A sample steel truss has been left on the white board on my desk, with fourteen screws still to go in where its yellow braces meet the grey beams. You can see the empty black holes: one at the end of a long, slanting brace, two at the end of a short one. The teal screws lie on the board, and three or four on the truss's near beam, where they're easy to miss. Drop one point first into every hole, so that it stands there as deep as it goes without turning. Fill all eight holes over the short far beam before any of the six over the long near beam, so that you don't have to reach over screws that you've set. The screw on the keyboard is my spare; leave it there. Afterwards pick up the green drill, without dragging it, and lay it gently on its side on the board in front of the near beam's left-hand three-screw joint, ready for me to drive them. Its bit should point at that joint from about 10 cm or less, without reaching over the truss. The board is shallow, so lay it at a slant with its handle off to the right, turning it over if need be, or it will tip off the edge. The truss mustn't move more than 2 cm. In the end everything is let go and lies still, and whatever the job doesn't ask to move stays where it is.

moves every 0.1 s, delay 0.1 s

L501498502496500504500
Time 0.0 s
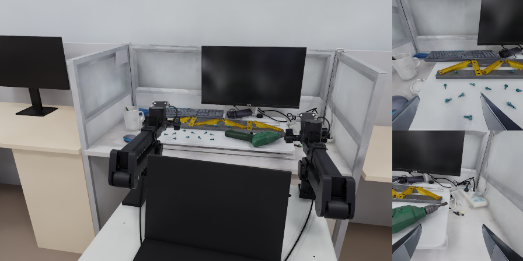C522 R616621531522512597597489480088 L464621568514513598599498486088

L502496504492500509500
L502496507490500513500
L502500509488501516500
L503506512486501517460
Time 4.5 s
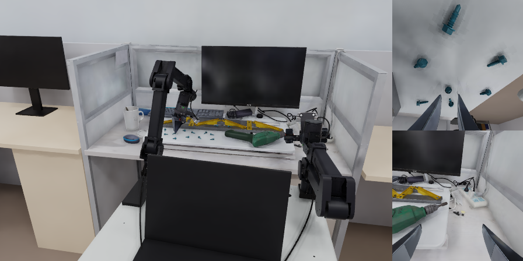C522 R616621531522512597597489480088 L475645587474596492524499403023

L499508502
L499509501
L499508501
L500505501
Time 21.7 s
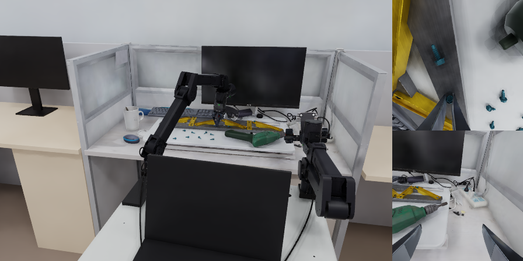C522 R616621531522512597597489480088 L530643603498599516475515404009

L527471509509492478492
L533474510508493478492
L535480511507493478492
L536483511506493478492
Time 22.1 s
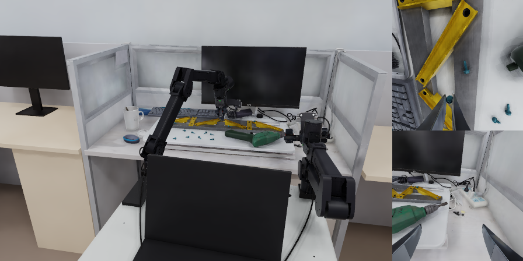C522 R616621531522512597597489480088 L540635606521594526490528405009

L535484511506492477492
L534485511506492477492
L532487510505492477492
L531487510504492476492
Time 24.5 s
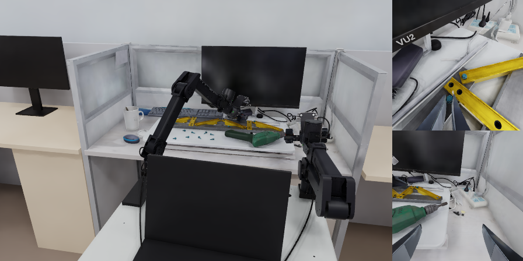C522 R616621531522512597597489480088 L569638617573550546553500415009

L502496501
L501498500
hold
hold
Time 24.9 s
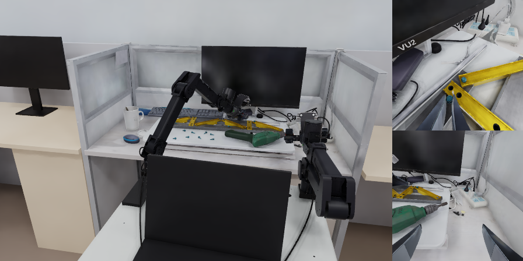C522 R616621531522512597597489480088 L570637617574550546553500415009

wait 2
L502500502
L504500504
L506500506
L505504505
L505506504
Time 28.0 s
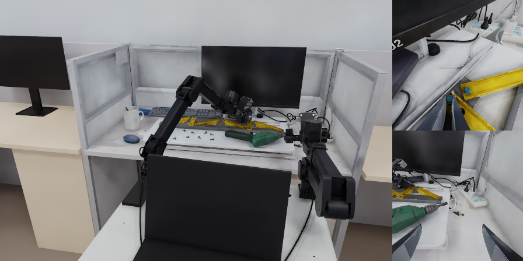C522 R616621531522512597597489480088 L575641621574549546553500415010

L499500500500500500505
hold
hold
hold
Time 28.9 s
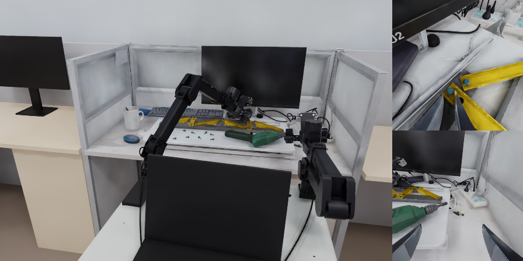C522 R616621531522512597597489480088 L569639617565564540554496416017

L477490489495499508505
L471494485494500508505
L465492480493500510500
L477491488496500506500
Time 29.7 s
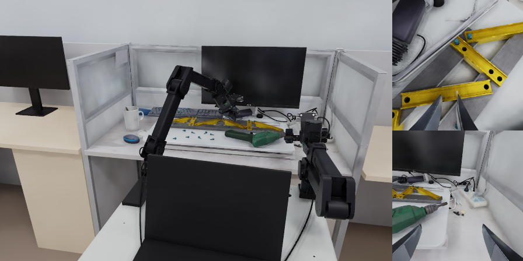C522 R616621531522512597597489480088 L549637607549582529557495418021

L466500481490499513500
L475499485492500510500
L475498486493499511500
L472498485492499513500
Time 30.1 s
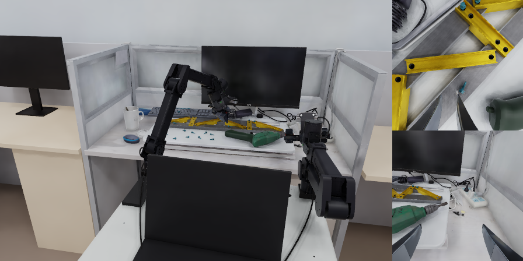C522 R616621531522512597597489480088 L538638603536591520560494420021

L469499483489498515500
L470500483488498516500
L472504484488498517500
L473507483487498518500
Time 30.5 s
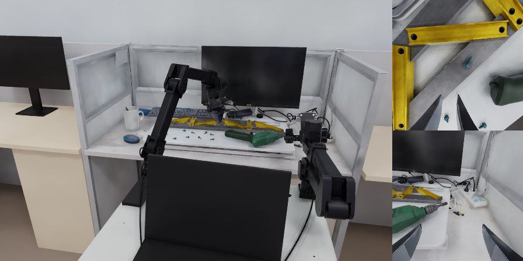C522 R616621531522512597597489480088 L528638598517598509563496422021

L476505485487498518500
L478504485487498518500
L484502488491498512500
L486502489493498509500
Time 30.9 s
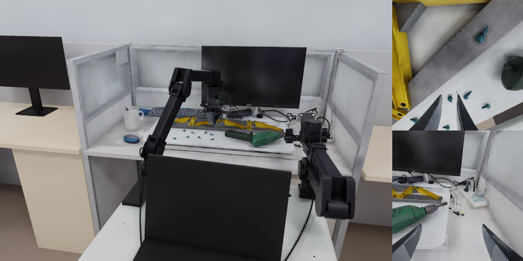C522 R616621531522512597597489480088 L520640594498600496565498424021

L488501491494499508500
L489501493495499507500
L489502493497499505500
L491501494
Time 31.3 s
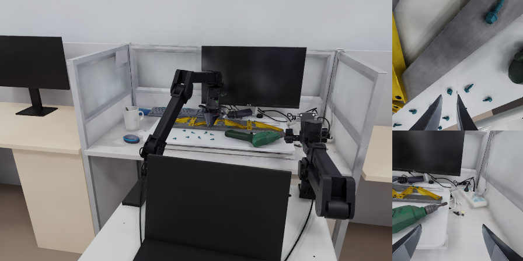C522 R616621531522512597597489480088 L518641592491599491566499425021

L492500494
L495497497
L494497498
L493499497
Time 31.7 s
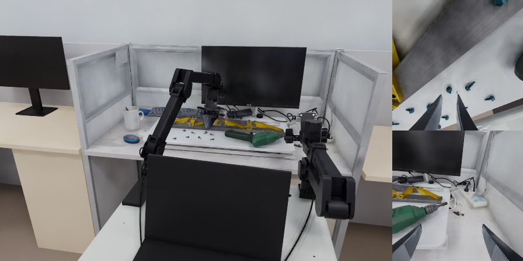C522 R616621531522512597597489480088 L516643590490599491566499425021

L493499496
L496497498
L498496499
L499496499
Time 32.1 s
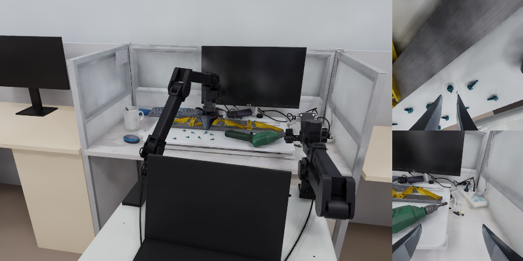C522 R616621531522512597597489480088 L514643590490599491567499426021

L499496498
L498496498
L498496499
L499497499
L499498499
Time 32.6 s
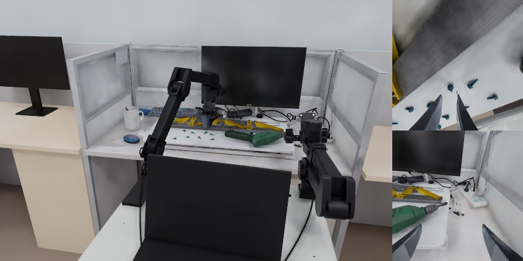C522 R616621531522512597597489480088 L514643590490599491567500425021

hold
hold
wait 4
L500506500
L500512500
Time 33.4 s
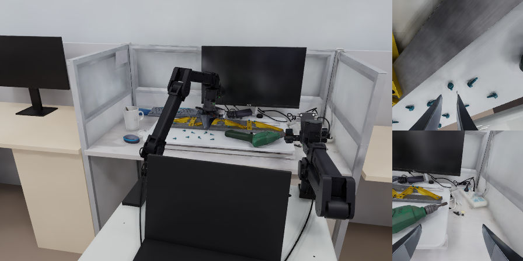C522 R616621531522512597597489480088 L514643590490599491566500425021

L501515501
L501514501
L501512501
L500511501
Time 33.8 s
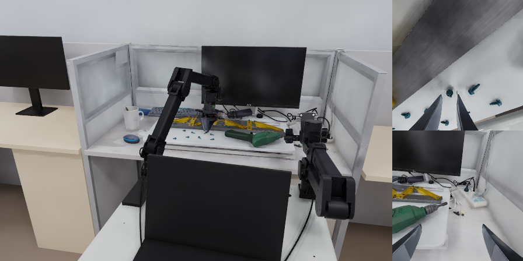C522 R616621531522512597597489480088 L514647589490599491566500425021

L501507501
L500506500
L500505500
L500505500
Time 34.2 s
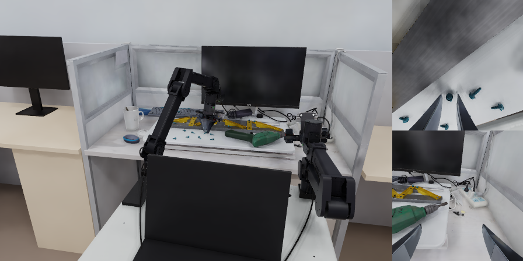C522 R616621531522512597597489480088 L514648590491599491566500425021

L500504500499499500479
L500504500499499500479
L500504500499499500490
L500503500500499500492
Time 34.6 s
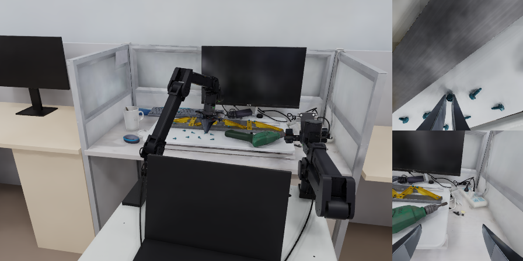C522 R616621531522512597597489480088 L514648590491599491566500425009

L500503500500500500492
L500503500499500500492
L502496500503501495492
L503489501506501490492
L512478505509502485492
L521467509512504482492
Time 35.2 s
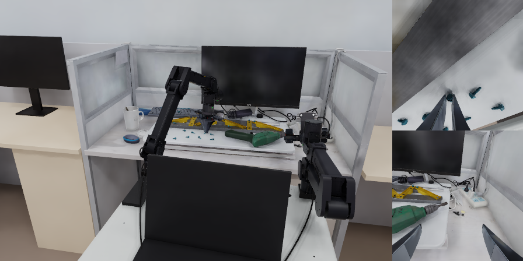C522 R616621531522512597597489480088 L514646590499600496566498425009

L537461515514504480492
L549462518514505480492
L550471517513504481492
L545477516512504482492
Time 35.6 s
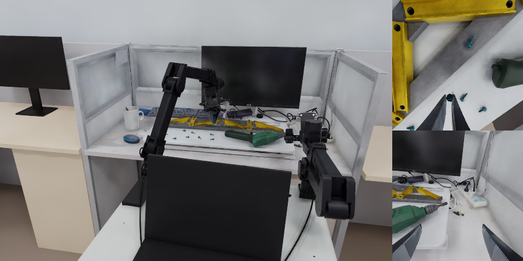C522 R616621531522512597597489480088 L529635596522597512561495421009

L534484513509502486492
L535485514511502485492
L539486515512503483492
L530488511510502486492
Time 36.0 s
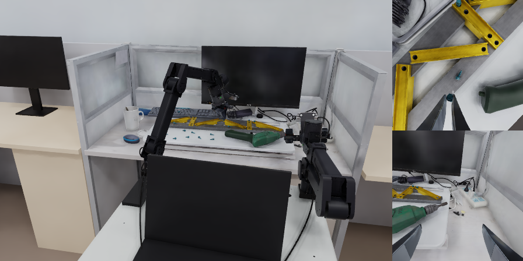C522 R616621531522512597597489480088 L541633601538590521558495419009

L529486512511502485492
L531488513513502483492
L536487514516503480492
L536486513517504479492
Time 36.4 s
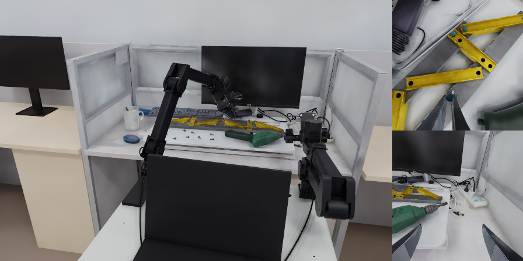C522 R616621531522512597597489480088 L550634605553579531556495417009

L532486513518503479492
L530486513518503478492
L527486511516502481492
L525487510514502483492
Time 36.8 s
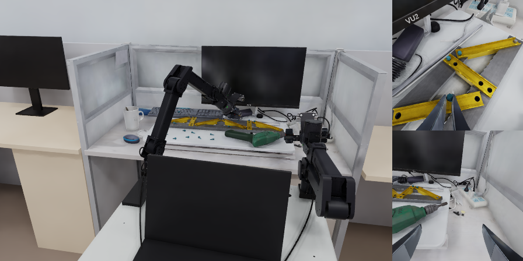C522 R616621531522512597597489480088 L559634609569559542553499415009

L521493508508502489492
L518496506504501494492
L513493504503501497492
L511491503503501497492
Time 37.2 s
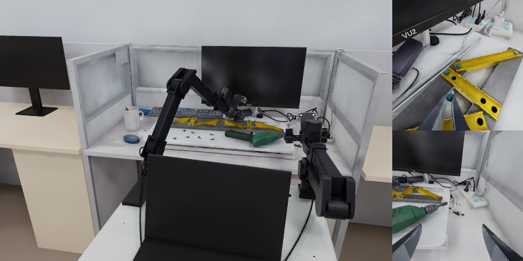C522 R616621531522512597597489480088 L565636610573552544552499415009

L509493504503500497492
L509495504502500497492
L508493502502500497492
L508493502502501497492
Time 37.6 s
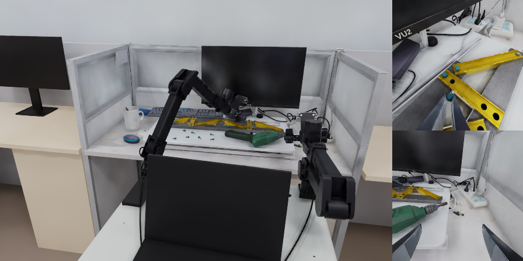C522 R616621531522512597597489480088 L566637611573552544552499415009

L508494503503501498492
L508495503502501498492
L507492502502500498492
L505490501503500497492
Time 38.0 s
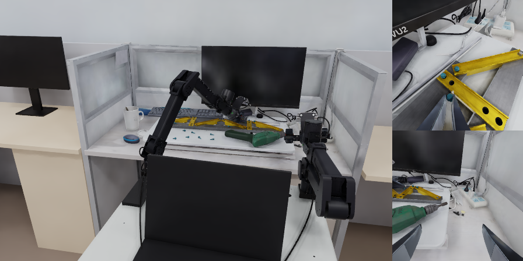C522 R616621531522512597597489480088 L567639612573552544552499415009

L505490500503500498492
L504490501502500498492
L504490501502501498492
L503492501
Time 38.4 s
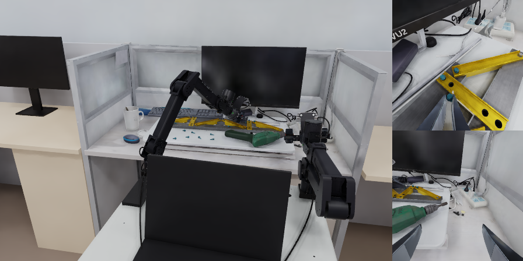C522 R616621531522512597597489480088 L568638612573551545552500415009

L502494500
L502495500
L501496500
L501496500
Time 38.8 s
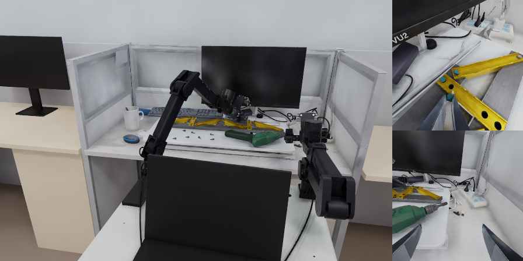C522 R616621531522512597597489480088 L568637612574550545552500414009

L500497500
L500498500
hold
hold
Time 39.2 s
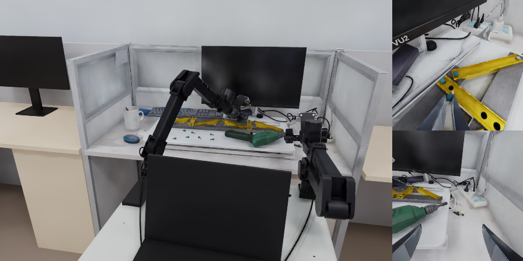C522 R616621531522512597597489480088 L569637612574550545551500414009

hold
L502500502
L504500504
L506501505
L506508504
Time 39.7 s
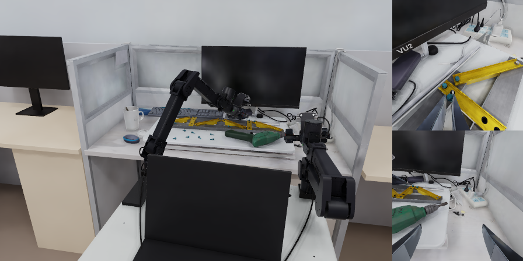C522 R616621531522512597597489480088 L570633614575547546551501414009

L505511503
L505509502
L505508503
L506509503
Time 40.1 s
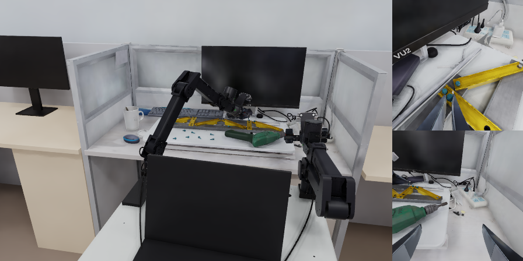C522 R616621531522512597597489480088 L572634615575548545551500414009

L503510502
L501513500
L500515500
L500516501
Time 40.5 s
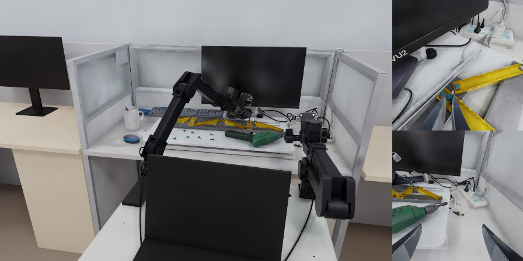C522 R616621531522512597597489480088 L574636615575548545551500414009

L500516501
L499513500
L499514500
L499515500
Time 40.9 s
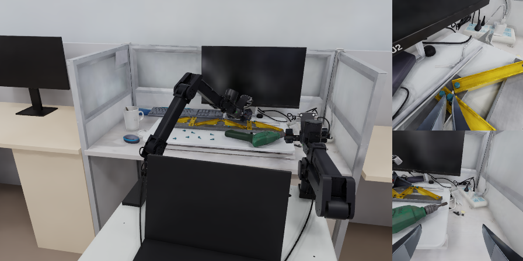C522 R616621531522512597597489480088 L574638616575548545551500414009

L499513500
L499511500
L499508500
L499508500
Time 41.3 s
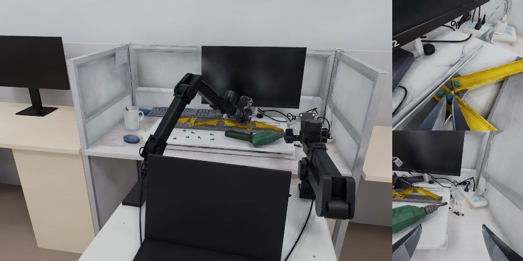C522 R616621531522512597597489480088 L574639616575549545551500414009

L499508500
L499508500
L499507500
L499504500
L499503500
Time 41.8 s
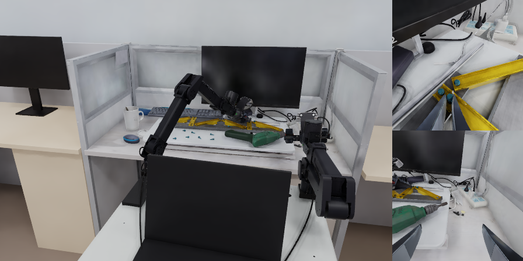C522 R616621531522512597597489480088 L574640616575549545551500414009

L499503500
L499503500
hold
hold
hold
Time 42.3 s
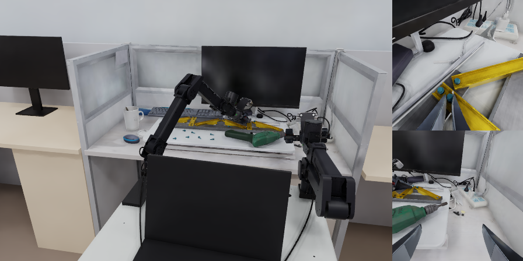C522 R616621531522512597597489480088 L574641616575550545551500414009

L500499500500500499514
L500499500500500499508
L500499500500500500505
hold
hold
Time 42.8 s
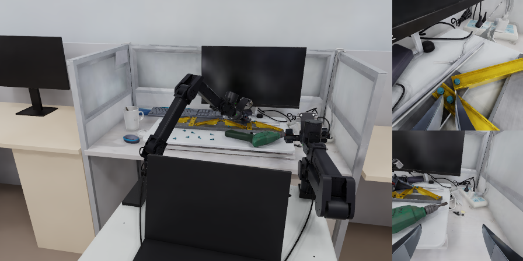C522 R616621531522512597597489480088 L574641616575549545551500414017

hold
L498494499499501505500
L497487498499502510500
L490479490499504514500
L484471483499505516500
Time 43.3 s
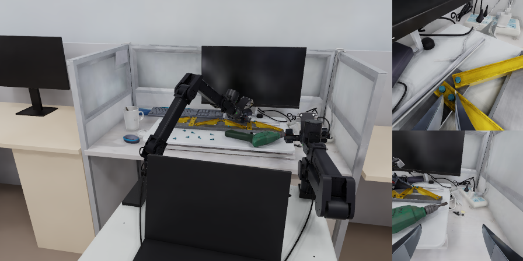C522 R616621531522512597597489480088 L572639615570558542550503413017

L478474477499505515505
L474481474499505514505
L471488472498505513500
L482494481499503508500
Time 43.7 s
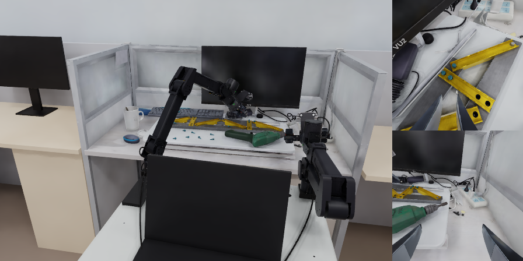C522 R616621531522512597597489480088 L563631606560570537544509411021

L482496481499503508500
L477498477499504510500
L472496472498505511500
L472496472498506512500
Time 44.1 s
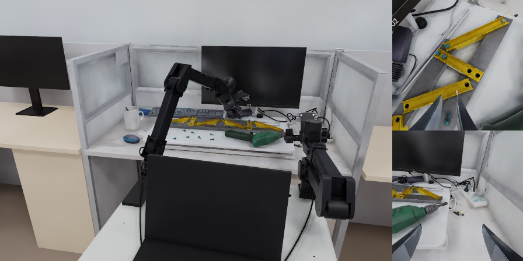C522 R616621531522512597597489480088 L554630599553578533539512409021

L471500472497507513500
L476502477497506512500
L476504477497506513500
L474505474496507515500
